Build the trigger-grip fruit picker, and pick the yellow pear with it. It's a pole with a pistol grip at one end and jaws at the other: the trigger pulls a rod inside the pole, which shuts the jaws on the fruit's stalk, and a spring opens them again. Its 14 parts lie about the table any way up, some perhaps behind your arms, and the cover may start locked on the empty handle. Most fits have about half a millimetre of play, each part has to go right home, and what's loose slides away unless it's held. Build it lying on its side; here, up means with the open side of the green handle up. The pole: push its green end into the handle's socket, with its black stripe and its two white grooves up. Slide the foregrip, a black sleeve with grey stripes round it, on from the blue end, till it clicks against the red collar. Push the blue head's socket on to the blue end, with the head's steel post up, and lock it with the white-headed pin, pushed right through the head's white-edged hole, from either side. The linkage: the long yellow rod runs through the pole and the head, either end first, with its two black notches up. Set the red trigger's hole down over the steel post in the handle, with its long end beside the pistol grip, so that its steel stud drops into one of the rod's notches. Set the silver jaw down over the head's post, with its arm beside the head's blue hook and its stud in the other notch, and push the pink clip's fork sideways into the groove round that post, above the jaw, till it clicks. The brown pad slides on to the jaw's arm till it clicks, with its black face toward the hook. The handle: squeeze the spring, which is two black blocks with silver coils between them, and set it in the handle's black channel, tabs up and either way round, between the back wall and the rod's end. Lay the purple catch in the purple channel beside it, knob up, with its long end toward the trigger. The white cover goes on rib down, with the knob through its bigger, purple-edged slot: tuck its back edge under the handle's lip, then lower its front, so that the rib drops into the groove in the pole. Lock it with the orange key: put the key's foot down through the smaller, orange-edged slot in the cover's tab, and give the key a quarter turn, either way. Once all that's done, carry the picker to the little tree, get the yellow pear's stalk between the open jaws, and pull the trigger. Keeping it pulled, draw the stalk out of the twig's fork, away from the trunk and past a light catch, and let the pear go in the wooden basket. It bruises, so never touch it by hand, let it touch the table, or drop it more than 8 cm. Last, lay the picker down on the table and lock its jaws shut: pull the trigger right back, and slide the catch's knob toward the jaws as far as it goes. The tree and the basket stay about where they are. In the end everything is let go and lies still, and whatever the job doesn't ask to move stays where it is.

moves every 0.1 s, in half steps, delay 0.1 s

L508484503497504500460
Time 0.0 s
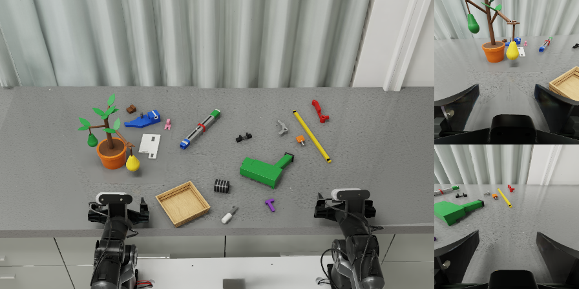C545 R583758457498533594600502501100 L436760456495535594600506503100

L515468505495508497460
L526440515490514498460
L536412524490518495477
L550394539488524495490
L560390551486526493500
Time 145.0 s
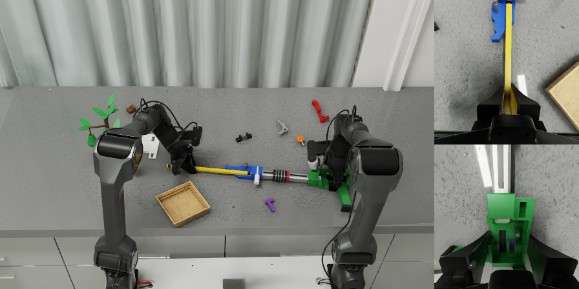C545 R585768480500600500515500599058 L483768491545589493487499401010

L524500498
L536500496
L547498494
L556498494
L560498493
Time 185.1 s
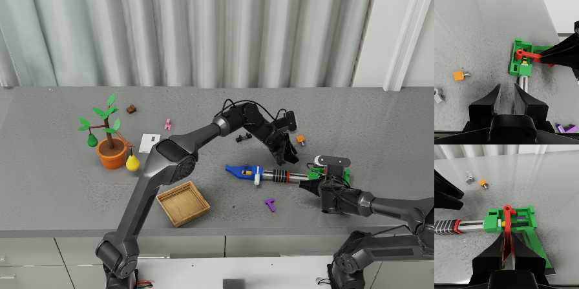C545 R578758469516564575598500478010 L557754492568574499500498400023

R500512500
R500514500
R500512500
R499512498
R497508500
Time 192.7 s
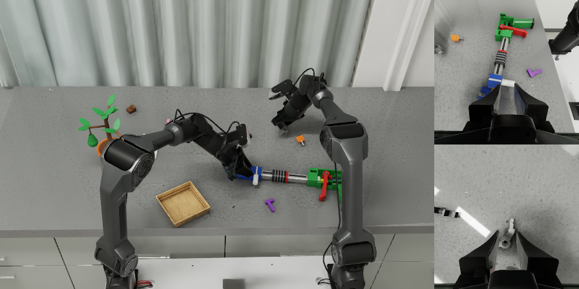C545 R555765537475593528578502562029 L523754478568574500501499400023

R487424537531506518500
R486408536533508517500
R485406534533508517500
R486406533531508515500
R486406533530508516500
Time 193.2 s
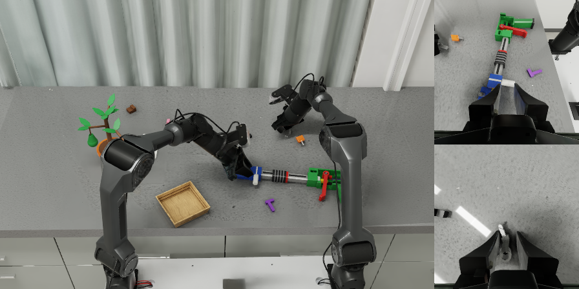C545 R555769538474593527578503562029 L523754478568574500501499400023

R488410529529506515500
R490424522523504512500
R495446515516502507500
R497472508510502502500
R500488506
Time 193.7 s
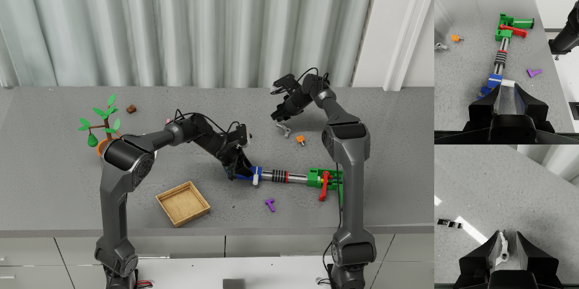C545 R554759542469587538580502560029 L523754478568574500501499400023

R500494503
hold
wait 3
R500500497499490498500
R499500493497478497500
R498498489497464497500
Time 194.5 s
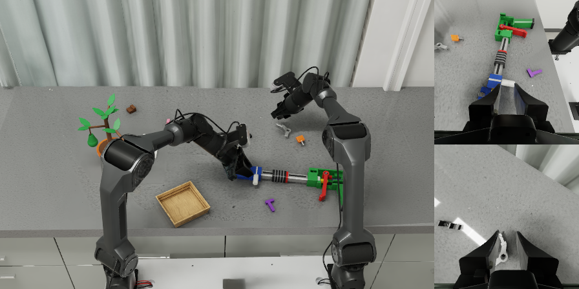C545 R554757542469586540579500562029 L523754478568574500501499400023

R497500484495454497500
R497506481493452498500
R496508480493452501500
R494510481494460502500
R494508481494466502500
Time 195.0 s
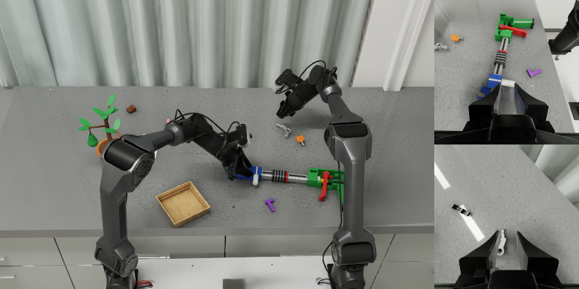C545 R554754541461587531558498581029 L523754478568574500501499400023

R494510484494478502500
R494512487493488504500
R494514490493494504500
R495514491493496504500
R495514491491496505500
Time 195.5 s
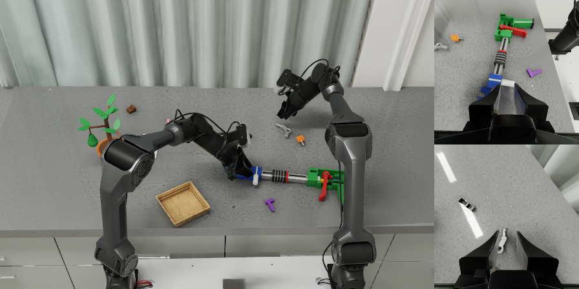C545 R554753540458586527549496587029 L523754478568574500501499400023

R495514491491496505500
R496512493493496504500
R498506494
R499502496
hold
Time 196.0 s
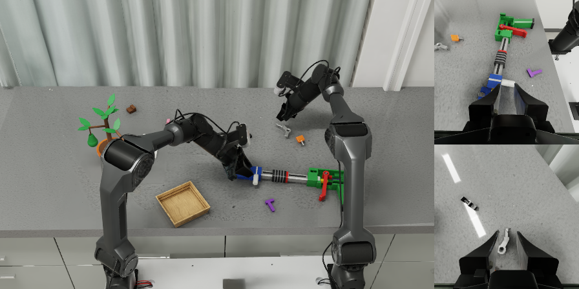C545 R553755539456587524548500588029 L523754478568574500501499400023

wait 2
R493518504
R487536506502502499500
R482554510
R481568511
R481560508
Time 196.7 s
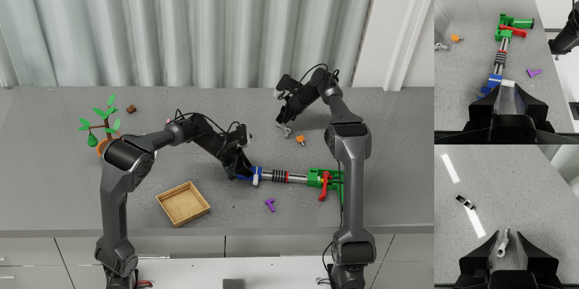C545 R553760540456587524549500587029 L523754478568574500501499400023

R482548507
R487528503
R491514502
R494508500
R493506498
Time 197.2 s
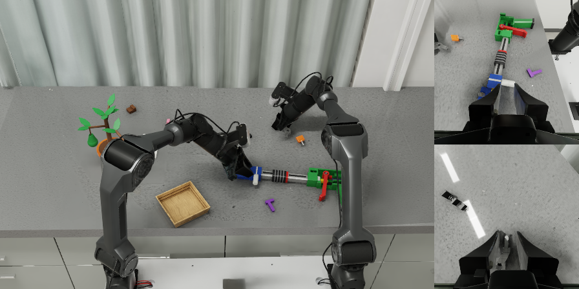C545 R551767541456587524548500587029 L523754478568574500501499400023

R493506498
R493506498
R496504498
hold
hold
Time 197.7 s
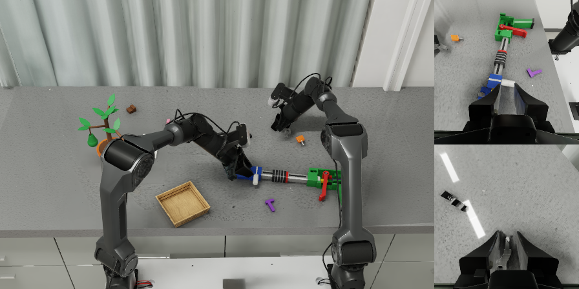C545 R550768541456587524548500587029 L523754478568574500501499400023

hold
hold
hold
R500498500500500500470
R500498500500500500470
R500498500500500500485
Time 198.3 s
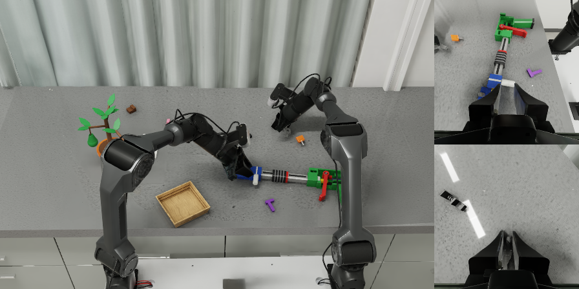C545 R550768540456587524548500588011 L523754478568574500501499400023

R500498500500500500494
R500498500500500500494
R500498500500500500494
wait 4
R499478498 L512490495502490499500
R496458498 L525482492502478496500
R470446481 L539462487505464488500
R447442463 L546442489509454479500
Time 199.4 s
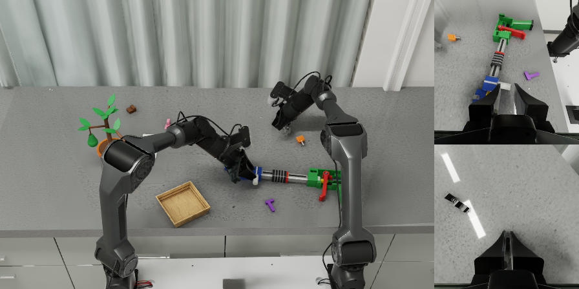C545 R549765540456587524548500588007 L526754475568573501505497400023

R421448442499502498494 L541438489509446471500
R404458425 L533442490510440465500
R406470418 L507472496511434470500
R414474418 L483496502510430475500
R425478422 L453522506510430487500
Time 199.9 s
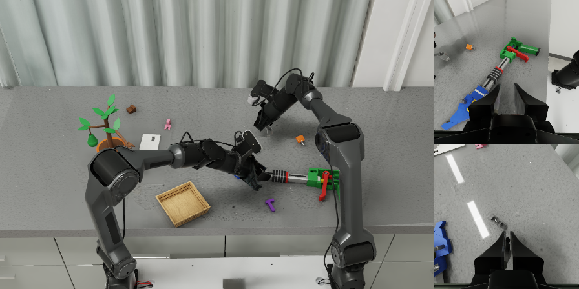C545 R531755526456587522547502588007 L533748468574561528539496408023

R437482427503506497494 L433534510510432497500
R449488431503506497494 L422532514511438504500
R454492434504504499494 L418528515515444508500
R462498440504504499494 L425518514519456507500
R466504448504504499494 L436510515522466505500
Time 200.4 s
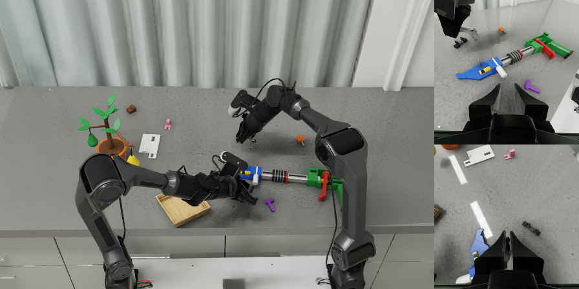C545 R518750508456587522547502588007 L520758466555561556575493434023

R475518461504504499494 L453500516524474500500
R482528473504502499494 L466494516526482499500
R492538491506502498494 L483484517524492500500
R500544506506502498494 L494478518523498502500
R502532511506504498494 L501476520523502502500
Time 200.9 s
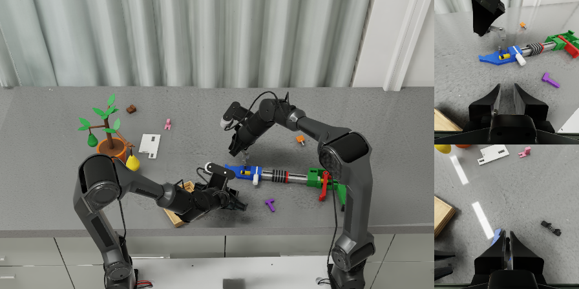C545 R513753498456587522548502588007 L511762465544560567585495448023

R502520514 L504476520522504505500
R500514513 L504476520522504505500
R500512513 L504476520522504505500
R500512513 L504478517520506504500
R500512513 L506486510514506504500
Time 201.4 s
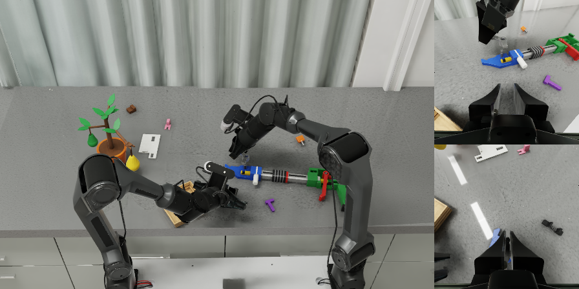C545 R513755499456587524549501587007 L510760466544557570586497448023

R501512510 L505492506507504502500
R502514506 L501496504
R503512503
R501508502
R501504502
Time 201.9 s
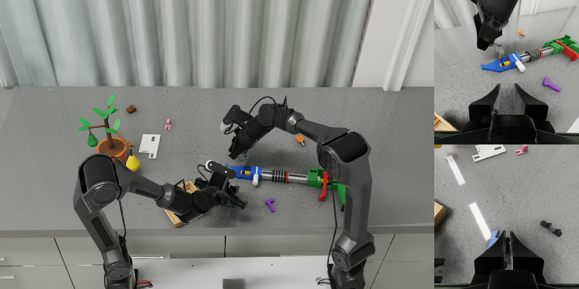C545 R513756500457587525549499587007 L511759467545554571584500446023

hold
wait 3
R500508500501494502494
R500516500501490502494
R502516499501492502494
R502508499
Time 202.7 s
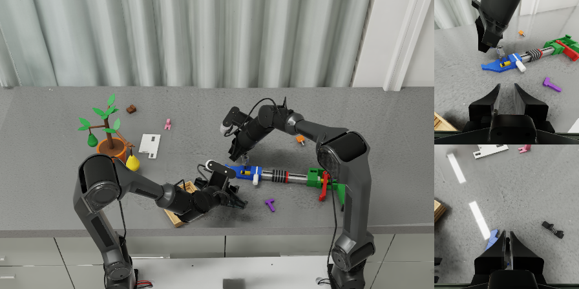C545 R513758500456587524546498589007 L511759467545554571584501446023

R501502502
hold
hold
R501504502
R501508502
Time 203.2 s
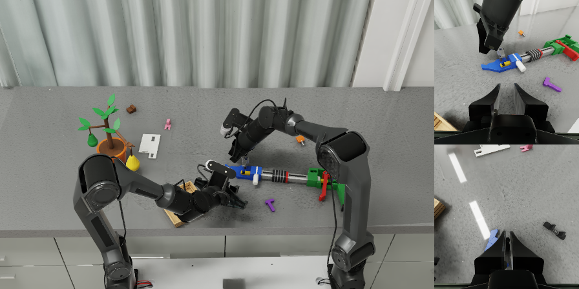C545 R513758500456586524545498589007 L511759467545554571584501446023

R501512502
R500514500
R500514500
R500512500
R502510499
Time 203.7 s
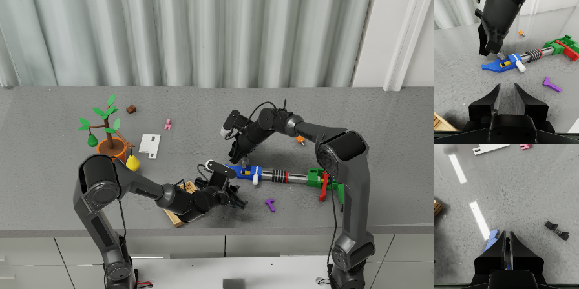C545 R513760500455586524546499589007 L511759467545554571584500446023

R502506499
hold
hold
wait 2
R500508500
R500512500
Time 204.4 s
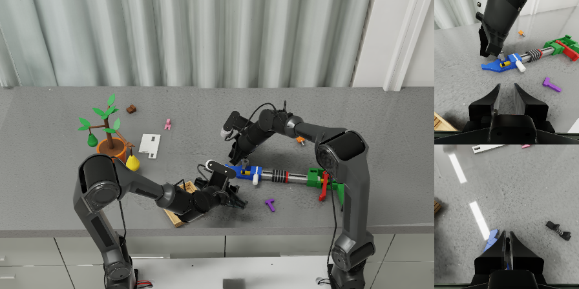C545 R513761500455586524545498589007 L511759467545554571584500446023

R500514500
R500514500
R500512500
R500512500
R500512500
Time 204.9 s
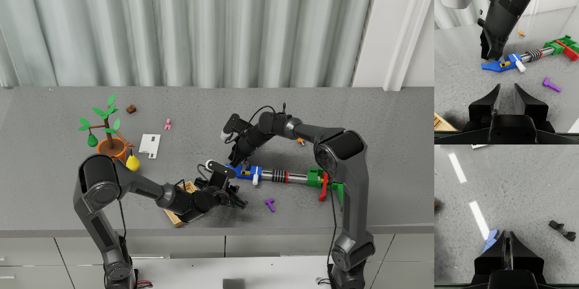C545 R513764500455586524545499589007 L511759467545554571584500446023

R500510500
R500506500
hold
hold
R500504500
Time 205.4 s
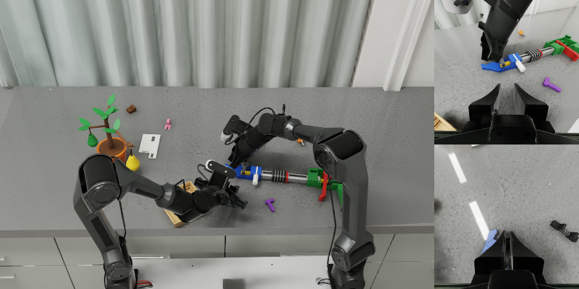C545 R513765500455586524545499589007 L511759467545554571584500446023

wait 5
R500500500499500498521 L500500500500500500508
R500498500500500500521 L500500500500500500508
R500496500500500500515
R498492501
R498490501 L493480501
R500490500 L483460502
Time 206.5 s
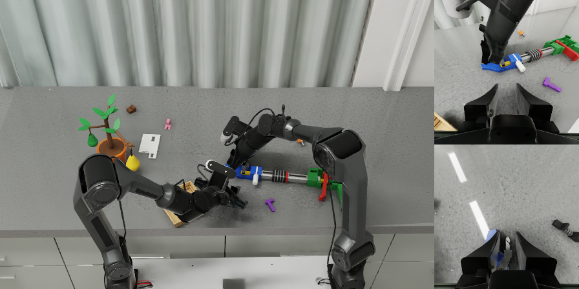C545 R513766500456587523545499589027 L511759467545554571584500446030

R498488501 L496426511504502489500
R498490501 L517404520505506478500
R500490500 L537386531507508468500
R500490500 L545374537510510462500
R498490501 L545368540513514463500
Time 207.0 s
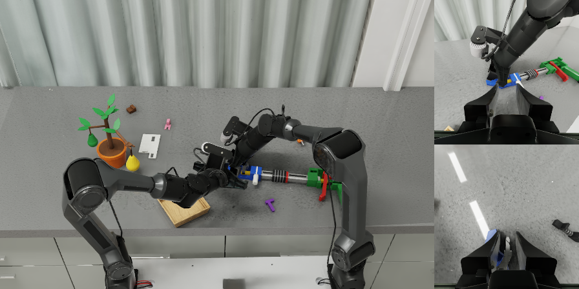C545 R513766500456587523545499589027 L512742473549546574585492448030

R500492500 L541366541514514464500
R500492500 L534366542515514466500
R500496500 L525366544514514467500
L512374548513512473500
L505382551513510478500
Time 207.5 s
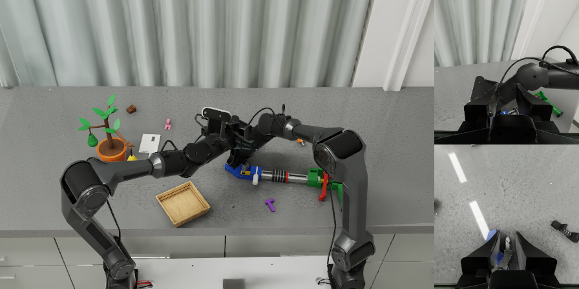C545 R513765500455586524545499589027 L518715485561523576579478443030

R505480496 L488400566511506488500
R510460494 L474412580507502496500
R531440487 L456452593498496507500
R549432484 L444486601492490512500
R576434472 L437524596483484517500
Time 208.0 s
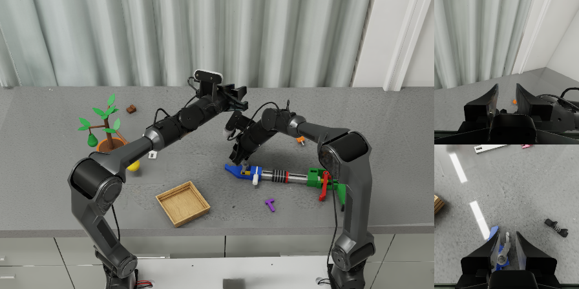C545 R516758499455586524545498589027 L513699504562517577578480441030

R595440460 L435544590479482518500
R599466447 L431556583479480518500
R595490439495498497500 L430556576479480515500
R577516439493496498500 L428556567479480513500
R562530444492498499500 L427558560479478510500
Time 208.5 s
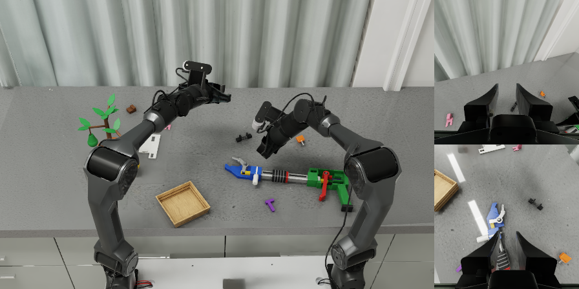C545 R535745491456586527546496589027 L499716524546541578588488454030

R545534454491498502500 L427560553479478510500
R533534461491498502500 L425562548479478510500
R516530476491498502500 L420562542479478510500
R503528485491498502500 L418562539481478508500
R495526491490500503500 L415560533481478508500
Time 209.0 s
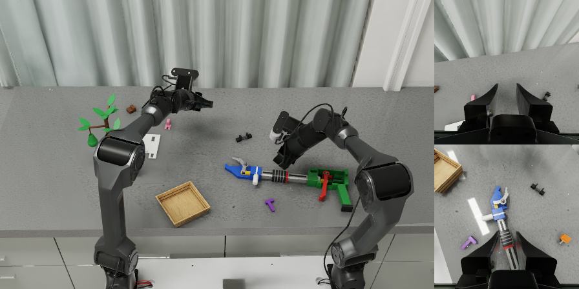C545 R545746483456586527545494589027 L483737535527562573595494470030

R495524494490500503500 L414558529481478508500
R493524495490500503500 L422546520485480507500
R493524495491500502500 L428534514488482505500
R495522497491500502500 L444516509491484502500
R497518500493500501500 L457502505496486501500
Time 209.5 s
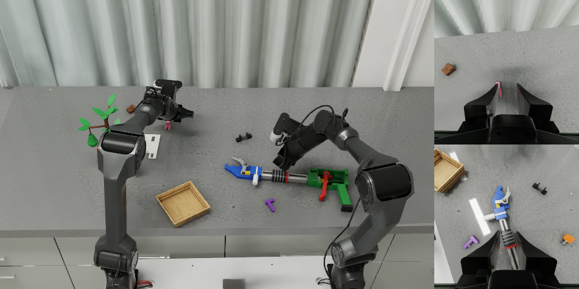C545 R544747482455585526545496589027 L465756540511576564599501483030

R498512501 L477484501500492497500
R500506500 L492470499505496496500
L502462499506498495500
L504460499508498493500
L506462498508498493500
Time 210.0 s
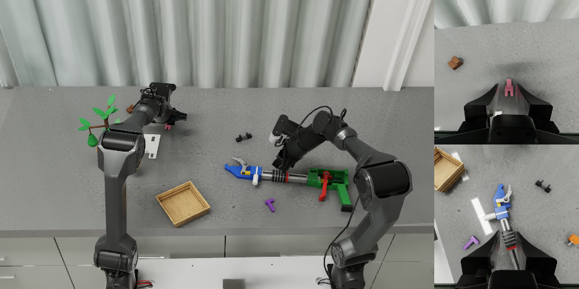C545 R544749482455586524545499589027 L460760541506579561599503487030

L506462498508498493500
L506464498508498493500
L503472497506498495500
L503484497
L502494499
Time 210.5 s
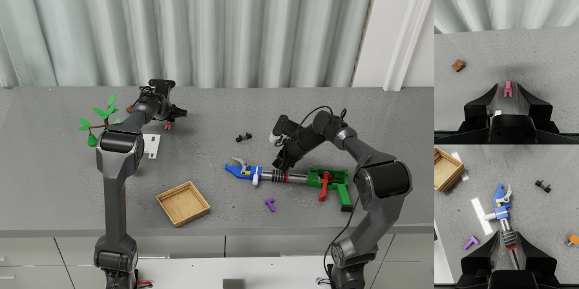C545 R544749482455586524545499589027 L460756541507577564599501487030

hold
hold
hold
L502520506
L506538513
L507556520
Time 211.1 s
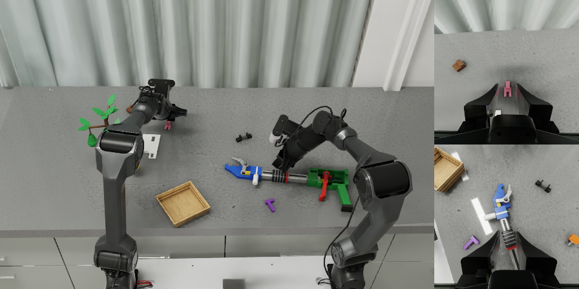C545 R544749482455586524545499589027 L460756541507576564599500488030

L508570525497500500500
L507564520
L506550516
L505528512
L504514507
